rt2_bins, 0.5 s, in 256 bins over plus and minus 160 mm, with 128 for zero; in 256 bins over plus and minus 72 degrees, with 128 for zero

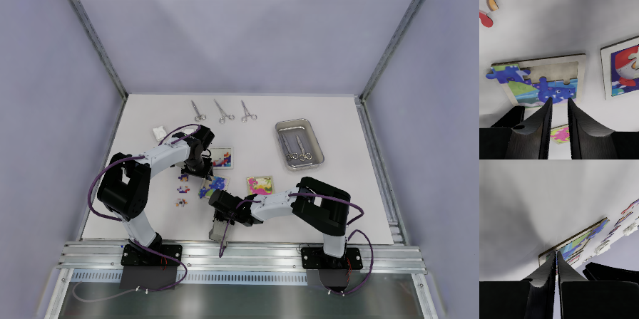R 204 86 14, 35 49 -80, 5 84 54, 0. L 284 131 48, 12 0 -99, 96 -27 11, 15. Camera -176 0 942, 52 1 -86, 2 -100 0

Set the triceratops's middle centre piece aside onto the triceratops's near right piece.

0 128 128 128 128 128 128 255 125 130 119 130 131 124 211
